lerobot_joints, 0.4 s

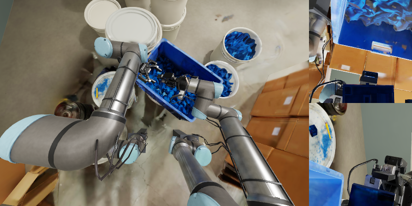R joints 76 -95 134 -146 -19 18, 471 48 797, 33 89 -31, 11 29 95, 49. L joints 84 -67 87 -50 -157 142, 480 60 801, -44 -88 -20, 90 -41 -17, 85. Camera 248 74 1308, 13 1 -99, 2 -100 -1
{"right_j1.pos": 75.7, "right_j2.pos": -95.2, "right_j3.pos": 134.2, "right_j4.pos": -145.8, "right_j5.pos": -19.0, "right_j6.pos": 18.1, "right_grip.pos": 55, "left_j1.pos": 83.7, "left_j2.pos": -67.2, "left_j3.pos": 86.5, "left_j4.pos": -50.1, "left_j5.pos": -157.1, "left_j6.pos": 141.5, "left_grip.pos": 97}

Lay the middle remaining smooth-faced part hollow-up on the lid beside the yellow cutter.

{"right_j1.pos": 75.7, "right_j2.pos": -95.2, "right_j3.pos": 134.2, "right_j4.pos": -145.8, "right_j5.pos": -19.0, "right_j6.pos": 18.1, "right_grip.pos": 40, "left_j1.pos": 81.9, "left_j2.pos": -68.6, "left_j3.pos": 89.5, "left_j4.pos": -53.7, "left_j5.pos": -158.6, "left_j6.pos": 138.9, "left_grip.pos": 98}
